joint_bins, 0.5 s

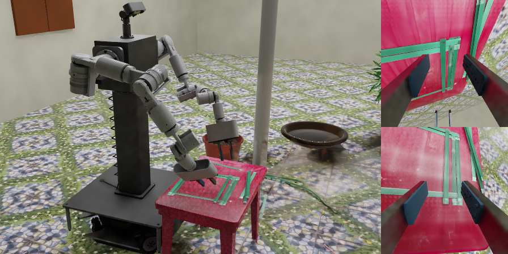R joints -10 82 -70 -50 48 -35 29, 508 -255 94, 22 66 -72, 95 1 30, 47. L joints -122 -105 149 -66 -13 70 -148, 519 25 98, 30 -31 -90, 95 0 32, 47. Camera 937 -1679 898, -32 88 -34, 94 34 0

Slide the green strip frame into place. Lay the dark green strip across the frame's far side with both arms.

142 119 127 111 126 127 125 135 133 135 122 97 131 151 129 135
